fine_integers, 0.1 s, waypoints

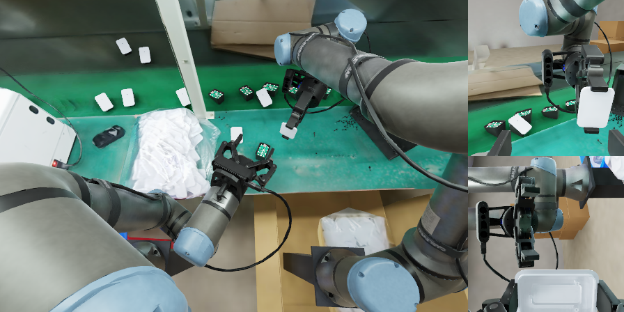R 375 -126 211, -86 50 -10, 9 -6 -99, 70. L 330 -39 231, 87 -45 -21, -45 -89 3, 88. Camera 75 1 765, 37 3 -93, 3 -100 -2
37458,-12649,21074,-15091,-8603,7820,7047,32991,-3936,23103,21685,-4906,17469,8760

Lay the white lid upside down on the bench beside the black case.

37750,-14116,17655,-18474,-10528,6377,3066,34508,1332,23799,24021,-4520,15359,8753
